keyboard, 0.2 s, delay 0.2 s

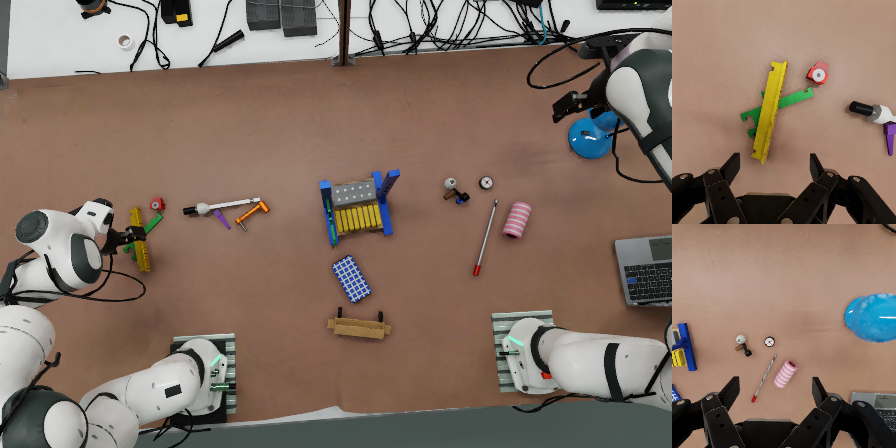R 558 815 369, 0 100 -7, 99 0 11, 88. L -608 1071 91, 0 100 0, 90 0 44, 86. Camera 1203, 0 99 14, 100 0 0

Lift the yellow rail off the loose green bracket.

L> a26 f7 w28 i1 e4 l4 x34
